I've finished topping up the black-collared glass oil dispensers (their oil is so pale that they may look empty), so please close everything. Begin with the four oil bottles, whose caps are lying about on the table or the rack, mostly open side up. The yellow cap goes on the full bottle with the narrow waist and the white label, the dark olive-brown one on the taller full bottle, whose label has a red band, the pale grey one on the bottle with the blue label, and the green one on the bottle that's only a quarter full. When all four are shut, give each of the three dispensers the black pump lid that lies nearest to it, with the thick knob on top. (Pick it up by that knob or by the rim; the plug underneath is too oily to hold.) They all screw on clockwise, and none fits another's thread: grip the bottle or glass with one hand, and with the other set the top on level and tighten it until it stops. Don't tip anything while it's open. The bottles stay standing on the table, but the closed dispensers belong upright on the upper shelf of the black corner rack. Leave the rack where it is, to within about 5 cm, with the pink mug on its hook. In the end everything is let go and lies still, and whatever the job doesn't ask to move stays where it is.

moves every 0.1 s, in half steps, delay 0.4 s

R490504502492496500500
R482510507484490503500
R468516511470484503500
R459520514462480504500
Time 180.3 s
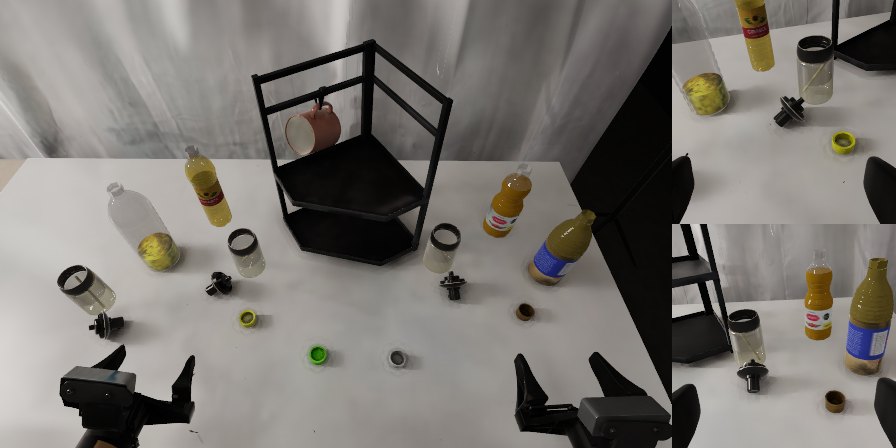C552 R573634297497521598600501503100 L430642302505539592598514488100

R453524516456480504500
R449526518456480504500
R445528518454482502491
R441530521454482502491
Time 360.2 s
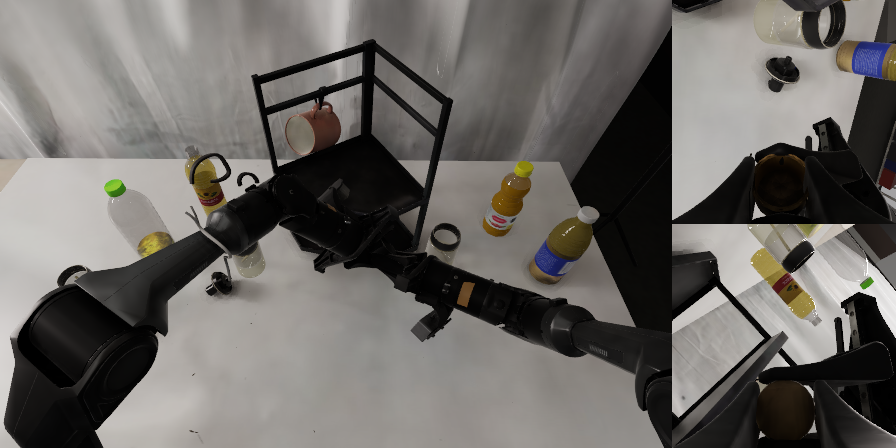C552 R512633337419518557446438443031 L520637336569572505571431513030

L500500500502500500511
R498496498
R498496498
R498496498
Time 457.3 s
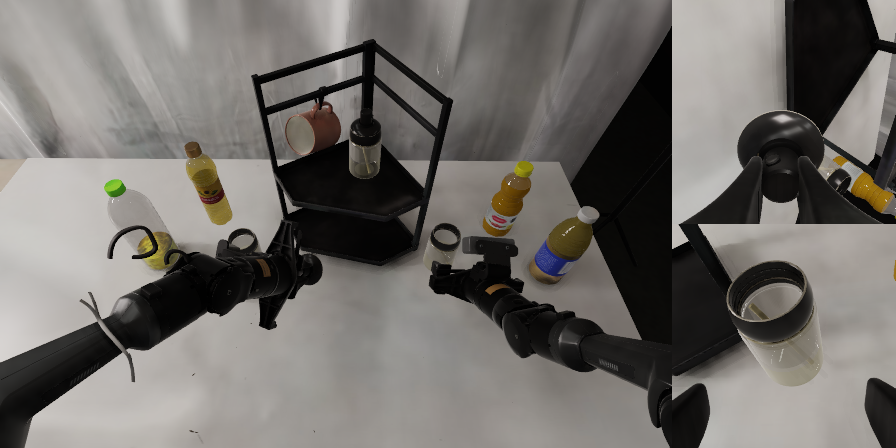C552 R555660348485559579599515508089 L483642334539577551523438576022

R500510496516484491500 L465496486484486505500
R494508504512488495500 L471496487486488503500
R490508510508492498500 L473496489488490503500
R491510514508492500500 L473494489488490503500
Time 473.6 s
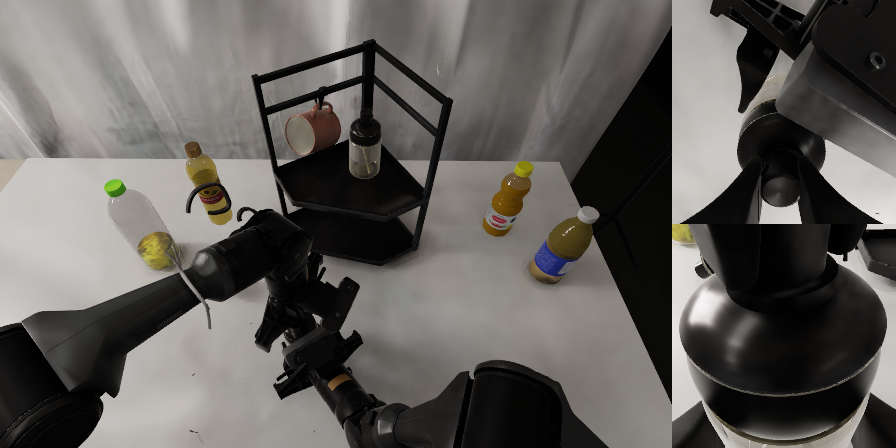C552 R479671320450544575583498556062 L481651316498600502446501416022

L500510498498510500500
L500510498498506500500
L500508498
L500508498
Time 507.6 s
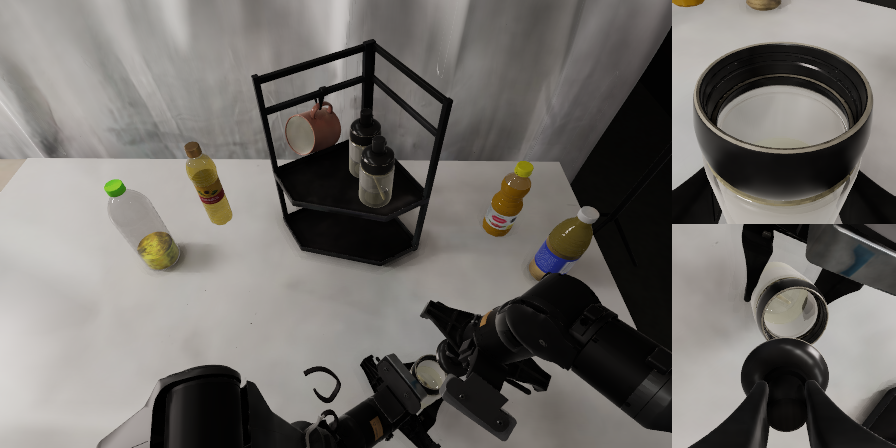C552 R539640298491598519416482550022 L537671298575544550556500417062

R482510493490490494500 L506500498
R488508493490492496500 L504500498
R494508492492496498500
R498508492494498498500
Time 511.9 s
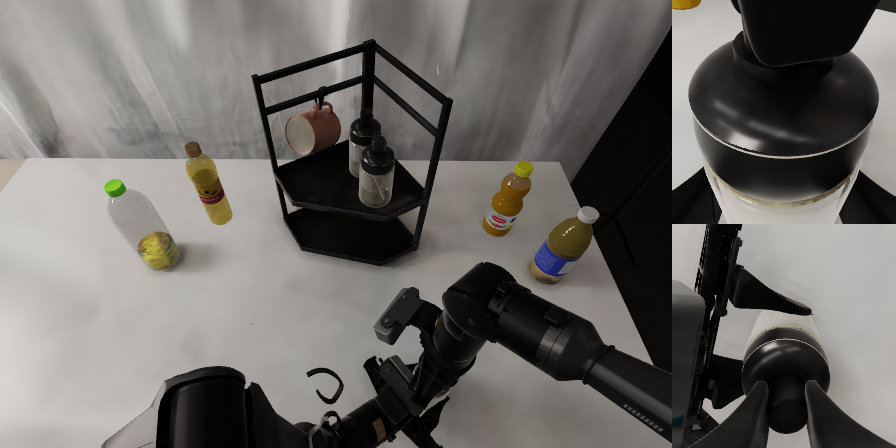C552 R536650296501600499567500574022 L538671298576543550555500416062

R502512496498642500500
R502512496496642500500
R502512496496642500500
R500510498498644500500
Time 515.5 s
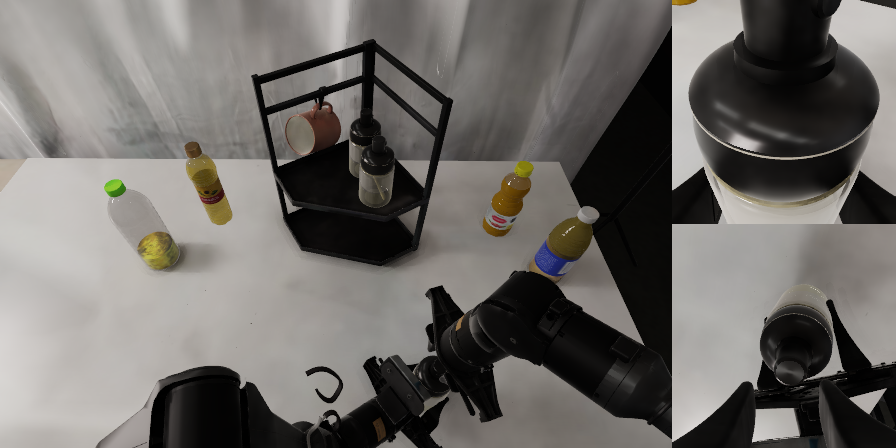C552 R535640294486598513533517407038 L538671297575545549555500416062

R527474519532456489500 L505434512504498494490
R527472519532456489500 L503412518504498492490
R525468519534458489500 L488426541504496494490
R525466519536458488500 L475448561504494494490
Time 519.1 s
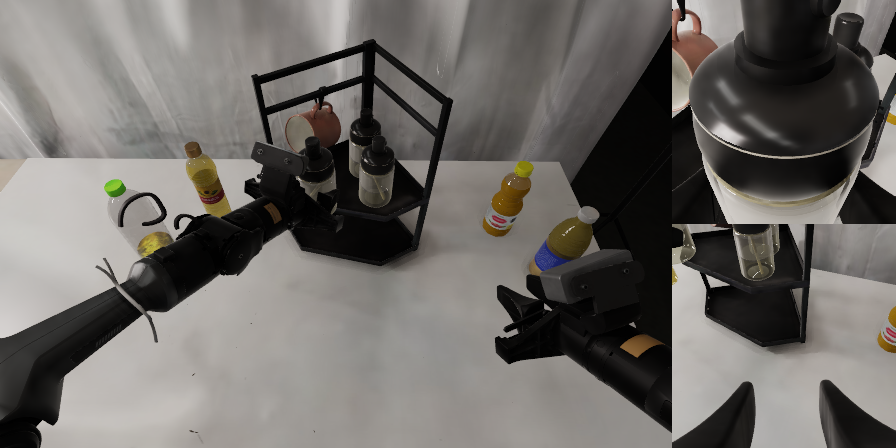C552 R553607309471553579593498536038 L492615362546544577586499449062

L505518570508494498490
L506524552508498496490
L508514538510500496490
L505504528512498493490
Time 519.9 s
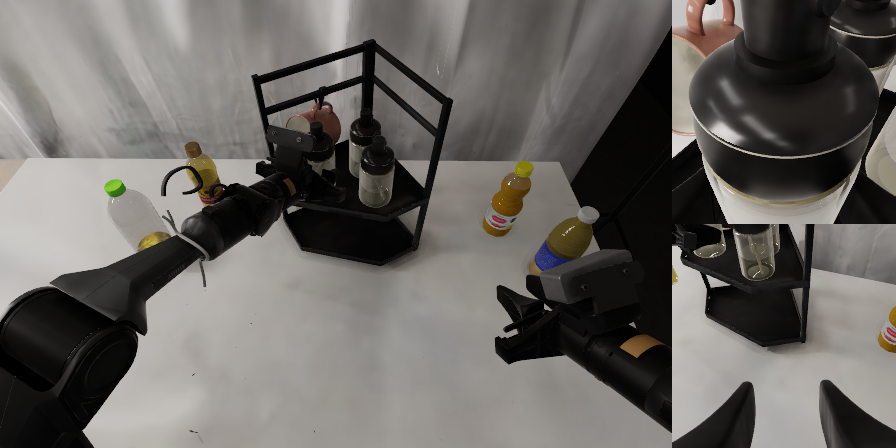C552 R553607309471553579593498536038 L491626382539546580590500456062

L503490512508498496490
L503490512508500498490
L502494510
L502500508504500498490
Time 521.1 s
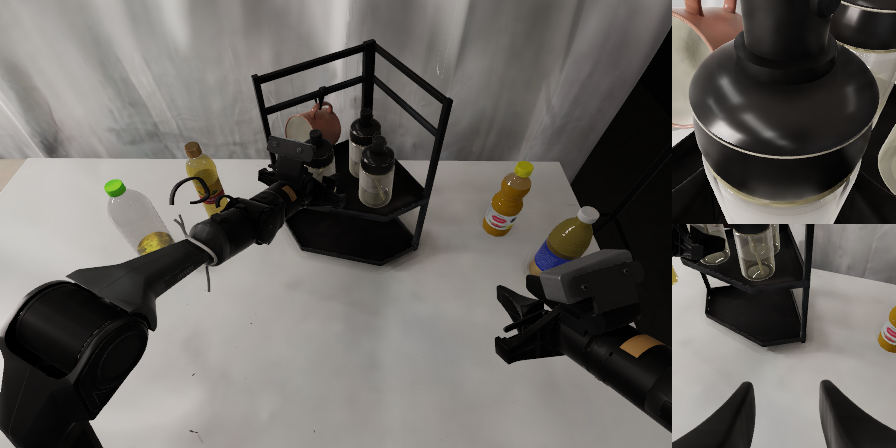C552 R553607309471553579593498536038 L491630383539543581590500456062

L502502506
L500502504
hold
hold
hold
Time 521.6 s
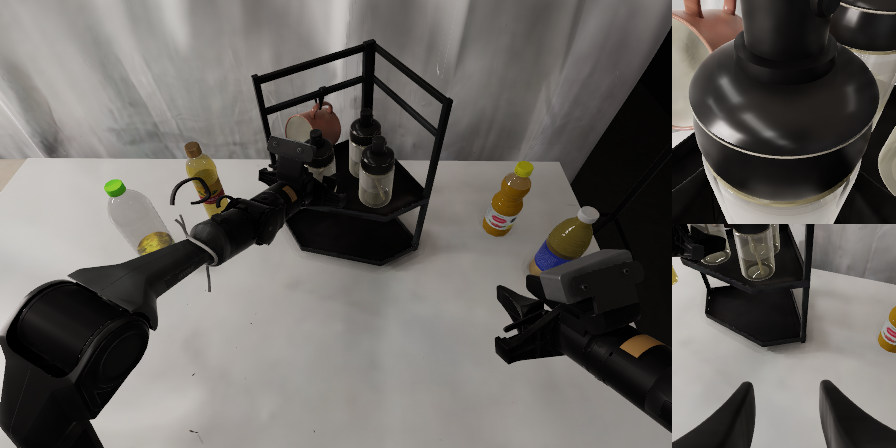C552 R553607309471553579593498536038 L491630384540542582590500456062

L500502500498500502530
L498502500498500502530
L498502500498500502524
L498502498498500500505
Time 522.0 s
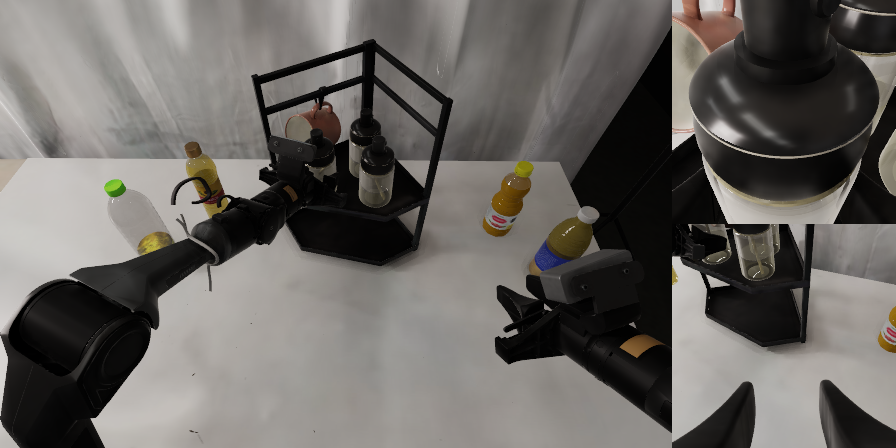C552 R553607309471553579593498536038 L491630384540542582590500456062

hold
hold
hold
L493496484
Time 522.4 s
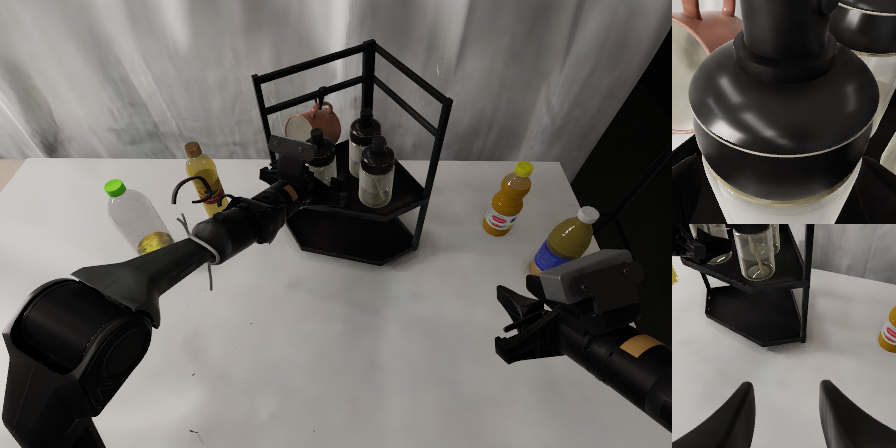C552 R553607309471553579593498536038 L491630384540542582590500456090

L485492469
L474484447
L467472433500500500500
L467466425
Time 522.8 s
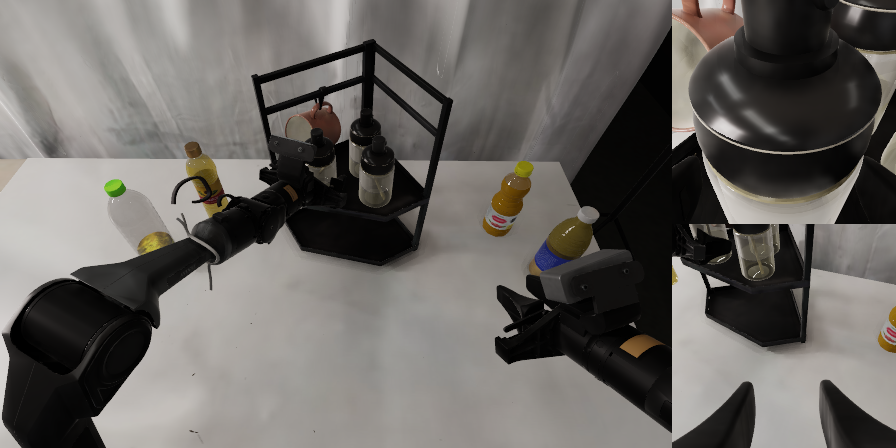C552 R553607309471553579593498536038 L491630384540542581590500456090

L467464423500500500500
L466472419496500502500
L466480417492502504500
L464486418490502504500
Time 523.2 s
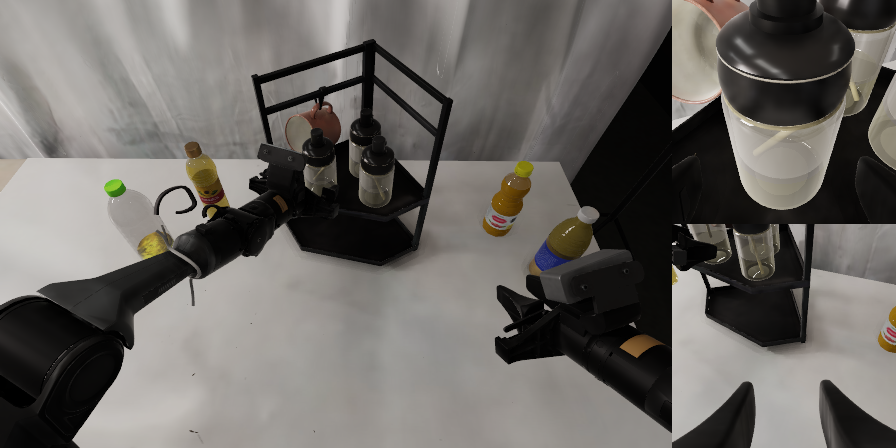C552 R553607309471553579593498536038 L487628376539544581590500456090

L462488418488500505500
L458486420490500504500
L456482422492500504500
L455480424492500504500
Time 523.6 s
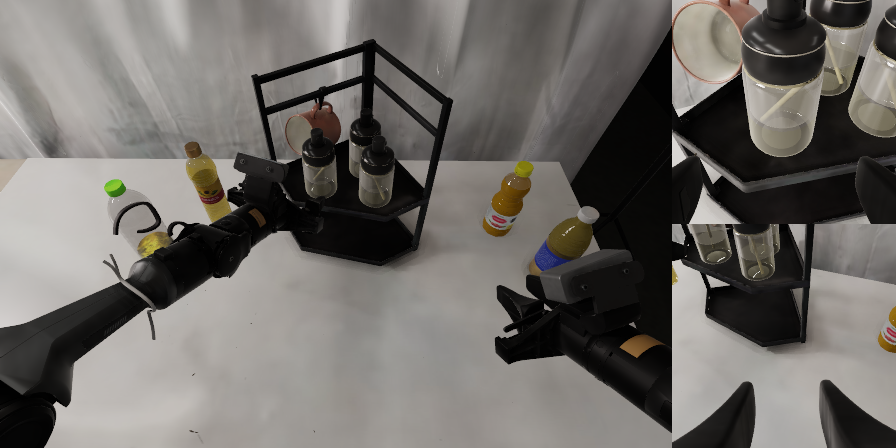C552 R553607309471553579593498536038 L481623363539546580590500456090

L453480424494500502500
L455482424494500502500
L457484424494500502500
L456484422494500502500
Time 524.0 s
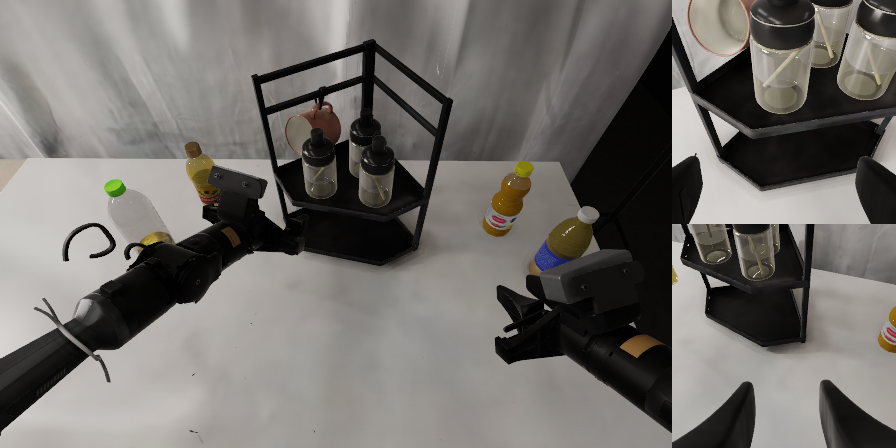C552 R553607309471553579593498536038 L475619351538551578590500456090

L454486422494498500500
L456486422
L456488422
L461490426
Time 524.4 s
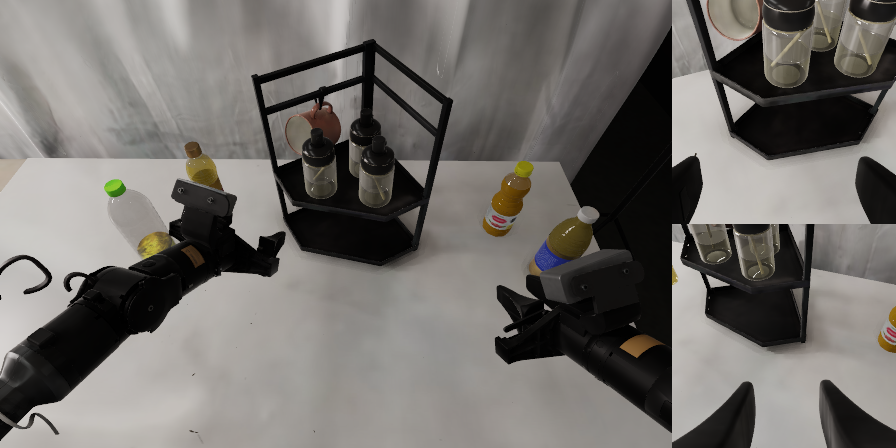C552 R553607309471553579593498536038 L467615339537553576590500457090

L467492435
L476496445498500502500
L486500465
L489502470
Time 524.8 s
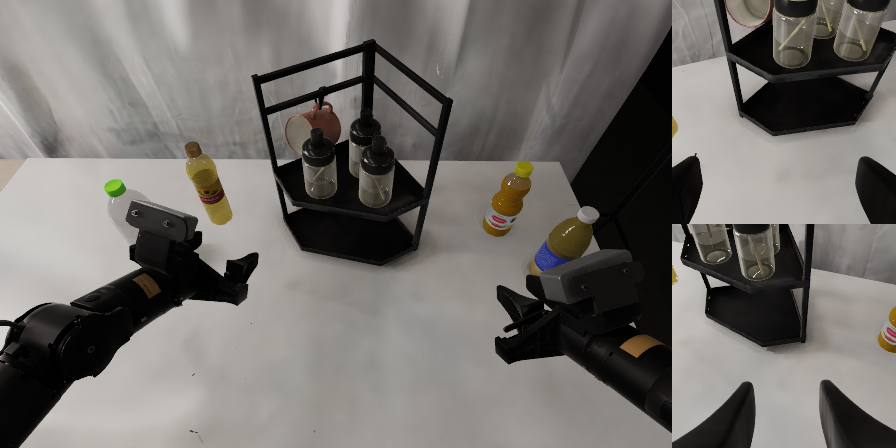C552 R553607309471553579593498536038 L459611326536554576591499458090

L487504473
L489502472
L491502474
L493504478500500500500
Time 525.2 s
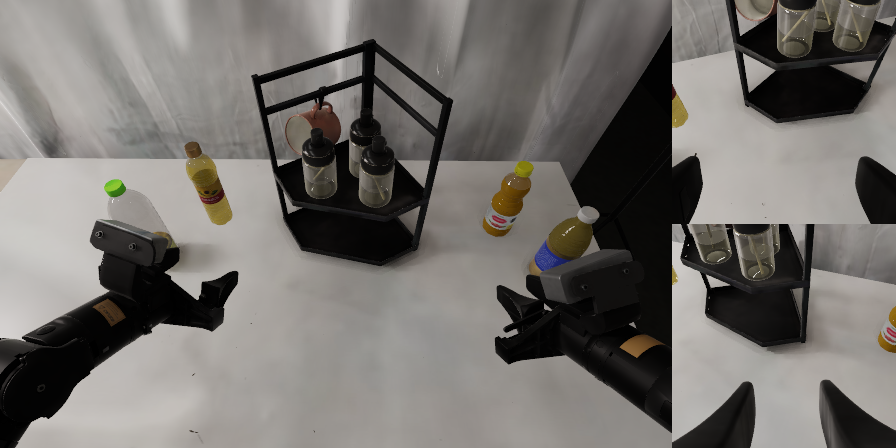C552 R553607309471553579593498536038 L455609319535554577591500458090

L495504480
L493504480
L491504480
L495504486
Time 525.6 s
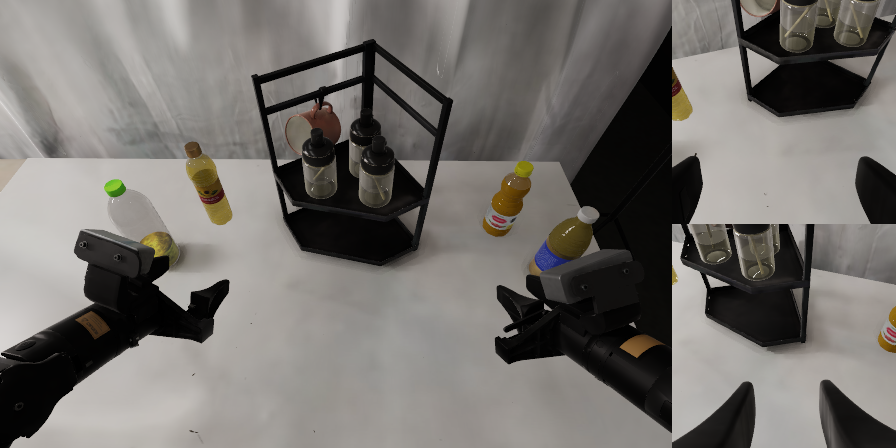C552 R553607309471553579593498536038 L453608315534554577591500459090

L500506492
L504506494
L504506496
L502506496
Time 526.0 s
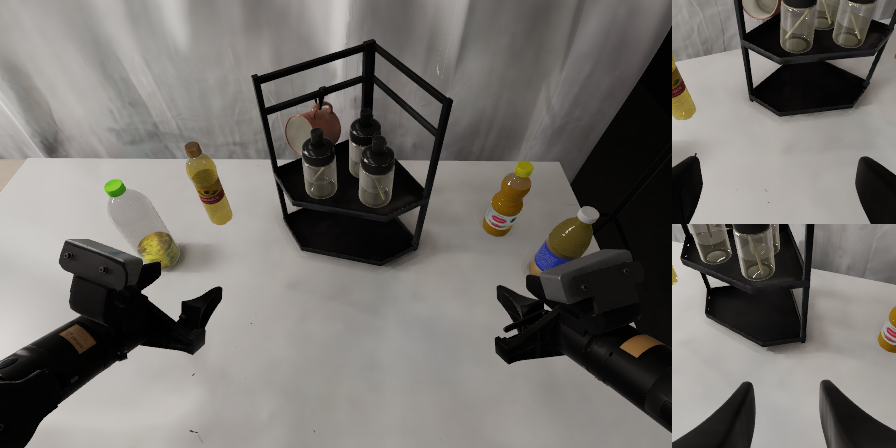C552 R553607309471553579593498536038 L451607312534553578592500460090

L502506496
L502504498
hold
hold
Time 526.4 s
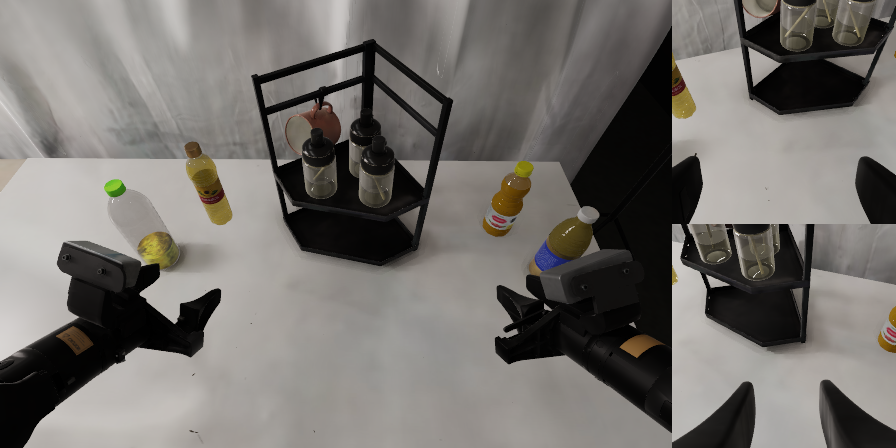C552 R553607309471553579593498536038 L451607312534553578591500460090

hold
hold
hold
hold
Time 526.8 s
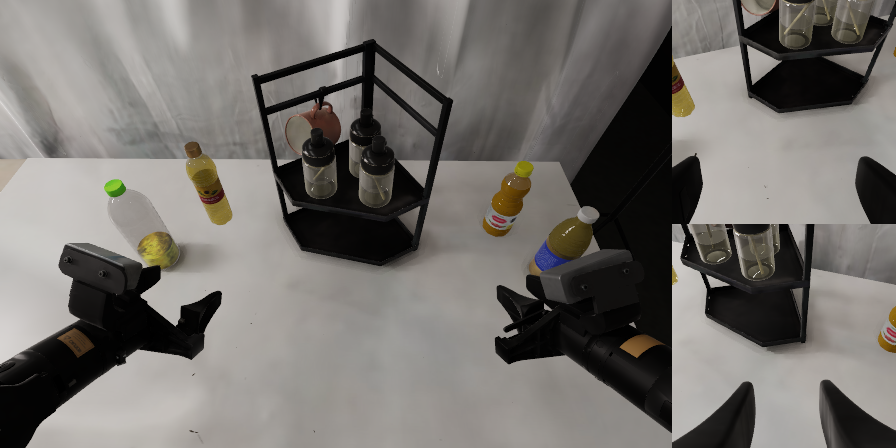C552 R553607309471553579593498536038 L451608311535553577591500459090

hold
hold
hold
hold
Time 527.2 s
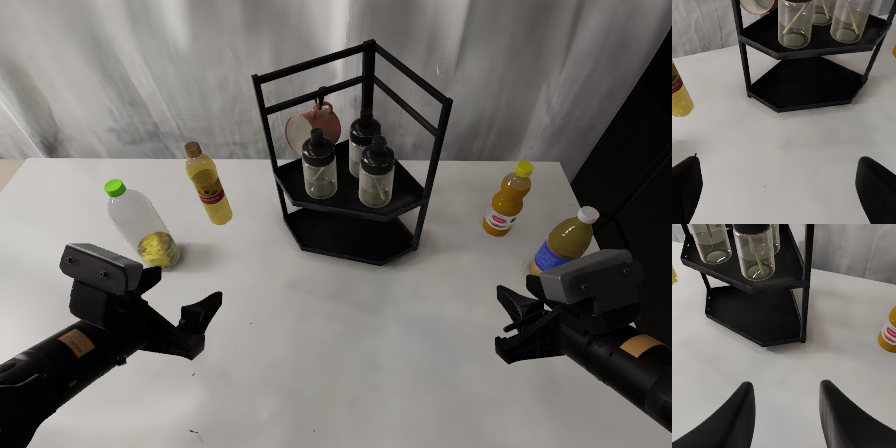C552 R553607309471553579593498536038 L451608311535553577591500459090

hold
hold
hold
hold
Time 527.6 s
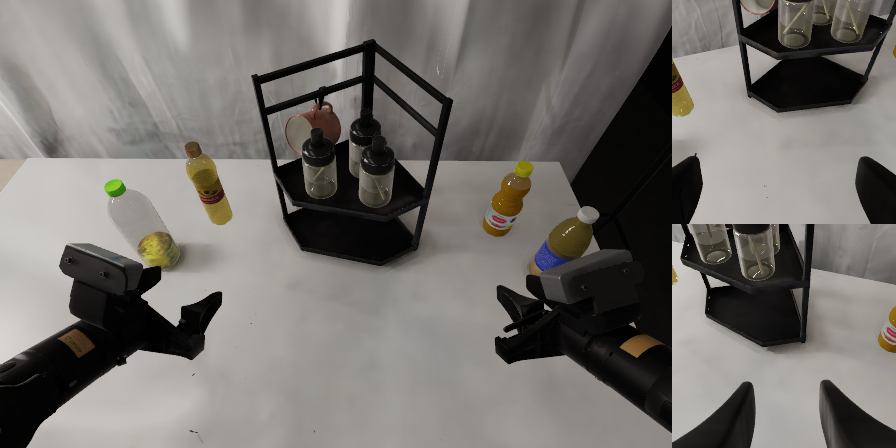C552 R553607309471553579593498536038 L451608311535553577591500459091

hold
hold
hold
hold
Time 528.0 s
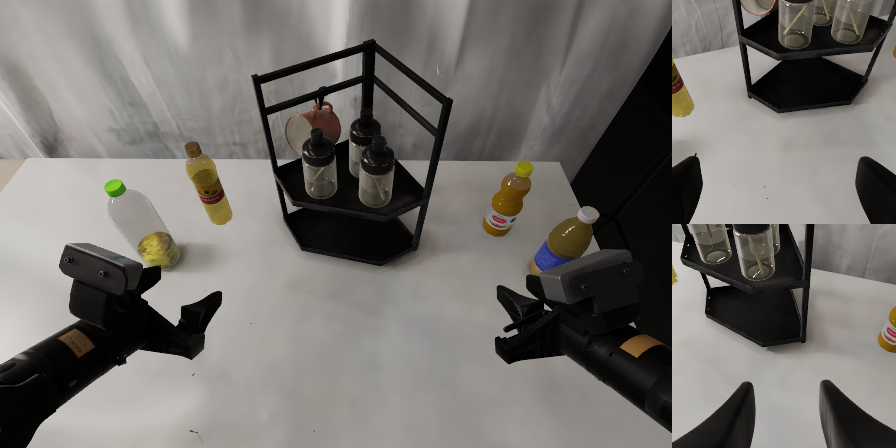C552 R553607309471553579593498536038 L451608311535553577591500459091

done
